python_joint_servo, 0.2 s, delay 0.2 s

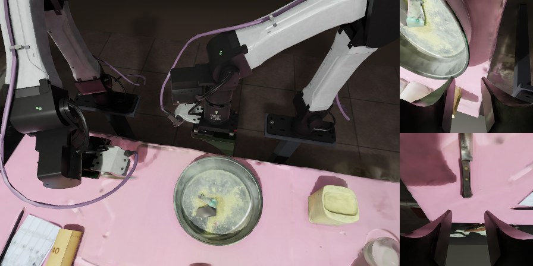R joints 22 90 60 -63 7 -69, 242 -272 88, 0 -13 -99, 100 2 0, 44. L joints -71 90 62 -58 -17 21, 139 96 102, 30 3 -95, -95 2 -30, 35. Camera 409 71 637, -48 -8 -87, -17 99 0
right.servo_j([0.383, 1.564, 1.046, -1.093, 0.122, -1.209])
right.gripper.move(0.044)
left.servo_j([-1.239, 1.573, 1.084, -1.011, -0.297, 0.362])
left.gripper.move(0.035)

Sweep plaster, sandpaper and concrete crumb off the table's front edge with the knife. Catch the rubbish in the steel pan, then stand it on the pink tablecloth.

right.servo_j([0.386, 1.572, 1.044, -1.093, 0.121, -1.207])
left.servo_j([-1.247, 1.543, 1.109, -1.050, -0.288, 0.333])
left.gripper.move(0.036)
